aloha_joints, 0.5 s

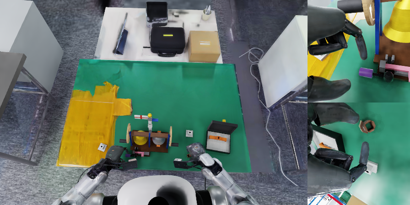R joints -4 -31 34 -107 50 33 23, 307 -216 50, 1 -2 -100, 97 24 1, 34, tips 73 131 68, 40 134 144, 26 99 68, 2 107 71, -20 113 68. L joints -4 32 -39 -104 -34 -14 19, 300 165 72, 2 -38 -92, -91 38 -17, 41, tips 54 -121 96, 5 -137 150, -8 -97 68, -29 -99 69, -49 -98 67. Camera 79 14 1326, 41 -2 -91, -3 -100 1
[-0.077, 0.553, -0.688, -1.823, -0.591, -0.245, 0.340, 0.42, 0.054, -0.121, 0.096, 0.005, -0.137, 0.150, -0.008, -0.097, 0.068, -0.029, -0.099, 0.069, -0.049, -0.098, 0.067, -0.061, -0.534, 0.590, -1.864, 0.867, 0.573, 0.398, 0.32, 0.073, 0.131, 0.068, 0.040, 0.134, 0.144, 0.026, 0.099, 0.068, 0.002, 0.107, 0.071, -0.020, 0.113, 0.068]

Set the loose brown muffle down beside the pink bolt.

[-0.317, 0.650, -0.934, -1.986, -0.792, -0.631, 0.249, 0.40, 0.054, -0.121, 0.096, 0.005, -0.137, 0.150, -0.008, -0.097, 0.068, -0.029, -0.099, 0.069, -0.049, -0.098, 0.067, -0.034, -0.505, 0.525, -1.853, 0.895, 0.589, 0.349, 0.37, 0.073, 0.131, 0.068, 0.040, 0.134, 0.143, 0.026, 0.099, 0.068, 0.002, 0.107, 0.071, -0.020, 0.113, 0.068]
